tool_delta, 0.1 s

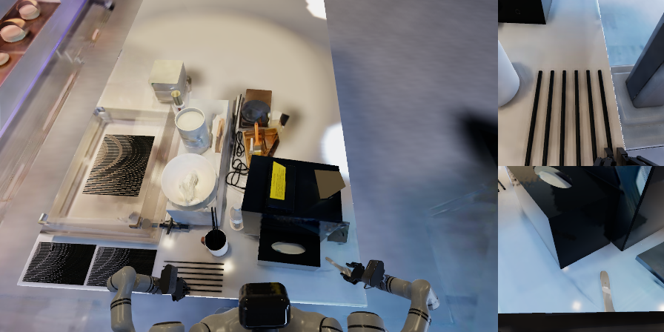R 414 1213 165, -46 82 35, 61 1 79, 43. L -269 1233 88, 50 87 -2, -6 0 -100, 10. Camera 1245, 0 87 49, 100 0 0

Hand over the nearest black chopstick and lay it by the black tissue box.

R527500457500499499501 L498500502500500500490
